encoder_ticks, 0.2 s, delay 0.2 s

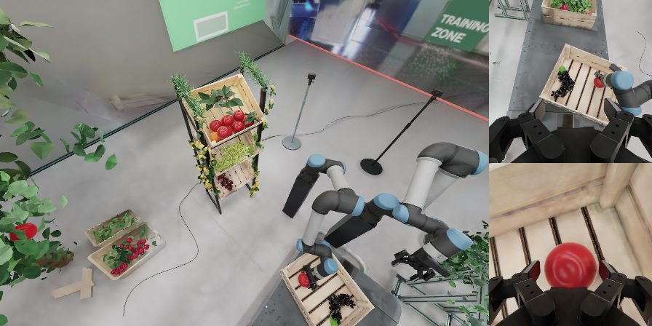R joints -153 -24 86 -167 -106 62, 620 145 77, 35 -13 -93, -59 -80 -10, 85. L joints -169 -113 136 -147 -102 3, 390 407 541, 56 -11 -82, 3 -99 15, 85. Camera 988 -97 1559, -45 -41 -79, -67 74 0
312,1774,3022,151,839,2758,85,123,768,3597,378,888,2077,85

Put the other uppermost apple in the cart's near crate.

322,1653,3079,218,837,2767,85,123,768,3597,378,888,2077,85
